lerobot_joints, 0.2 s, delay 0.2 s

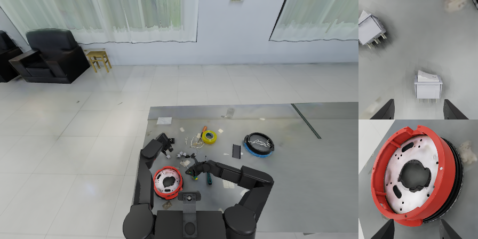R joints -57 41 76 -114 -100 -16 41, 357 -11 165, 5 78 -63, 64 -51 -57, 42. L joints 78 -8 -112 27 -33 -58 64, 573 159 55, -21 -26 -94, -74 67 -2, 46. Camera -91 21 1158, 69 3 -72, 2 -100 -2
{"right_j1.pos": -56.8, "right_j2.pos": 40.8, "right_j3.pos": 76.5, "right_j4.pos": -114.4, "right_j5.pos": -99.9, "right_j6.pos": -16.2, "right_j7.pos": 40.9, "right_grip.pos": 42, "left_j1.pos": 78.4, "left_j2.pos": -8.2, "left_j3.pos": -112.1, "left_j4.pos": 27.5, "left_j5.pos": -32.6, "left_j6.pos": -57.7, "left_j7.pos": 64.2, "left_grip.pos": 46}

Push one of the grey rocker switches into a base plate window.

{"right_j1.pos": -56.8, "right_j2.pos": 40.8, "right_j3.pos": 76.5, "right_j4.pos": -114.4, "right_j5.pos": -99.9, "right_j6.pos": -16.2, "right_j7.pos": 40.9, "right_grip.pos": 42, "left_j1.pos": 75.3, "left_j2.pos": -8.3, "left_j3.pos": -111.5, "left_j4.pos": 25.9, "left_j5.pos": -32.4, "left_j6.pos": -55.8, "left_j7.pos": 63.2, "left_grip.pos": 46}
